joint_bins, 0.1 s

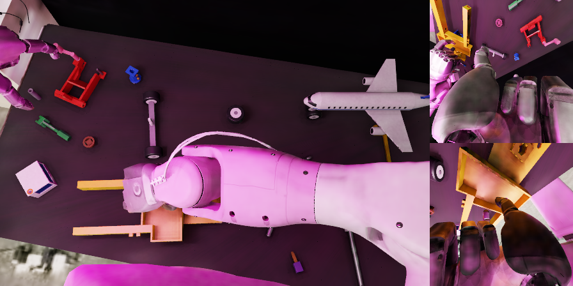R joints 91 -8 -26 92 -123 7 15, 289 146 99, 9 1 -100, -4 -100 -2, 29, tips -48 -77 199, -46 -116 198, -26 -78 97, -6 -81 91, 13 -87 80. L joints 110 -83 -21 96 -106 24 16, 458 385 256, 0 0 -100, 100 -9 0, 95, tips -62 46 194, -68 159 192, -28 80 95, -9 83 91, 11 89 80. Camera 220 2 802, 30 5 -95, 16 -99 0

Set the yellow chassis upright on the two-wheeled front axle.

127 134 128 122 127 127 130 77 128 128 128 128 128 128 128 128 128 128 128 128 128 128 128 128 128 128 128 128 128 128 255 128 128 128 128 128 128 128 128 128 128 128 128 128 128 128
